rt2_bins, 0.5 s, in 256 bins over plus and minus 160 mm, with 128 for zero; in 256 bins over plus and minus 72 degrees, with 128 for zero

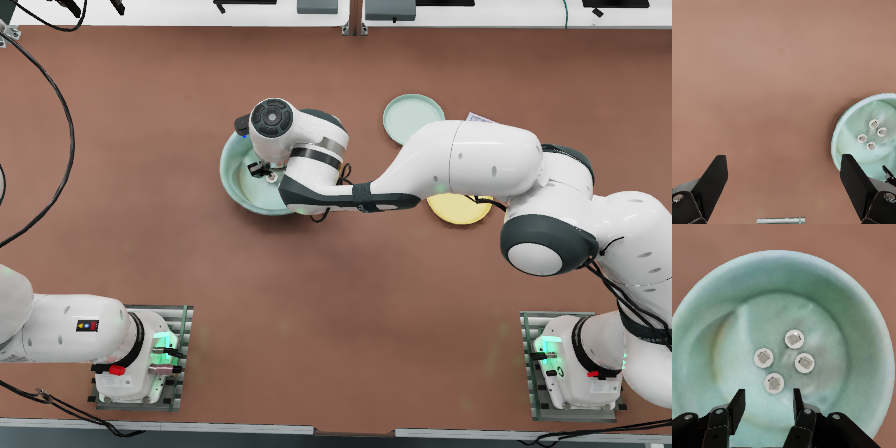R 412 193 135, 24 12 -96, 44 -90 0, 50. L 612 523 417, 3 -5 -100, 1 -100 5, 89. Camera -55 37 1038, 33 1 -94, 1 -100 -1

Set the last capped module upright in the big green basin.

1 128 128 128 128 128 128 111 128 128 128 128 128 128 0
